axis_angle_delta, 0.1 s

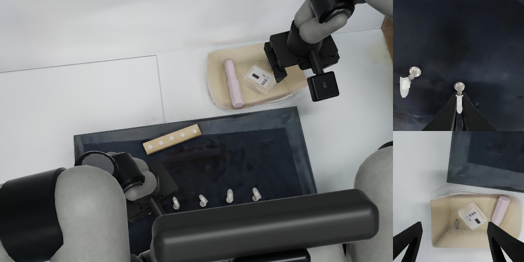R 410 -188 124, -1 0 -100, -14 99 0, 69. L 230 113 25, 0 0 -100, -42 91 0, 5. Camera -130 74 1060, 43 -6 -90, -15 -99 0

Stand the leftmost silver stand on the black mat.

right position: 0.0 0.0 0.0; gripper: 7.0
left position: 0.3 0.0 -0.1; rotation: -0.02 -0.86 0.52 0.6; gripper: 0.1
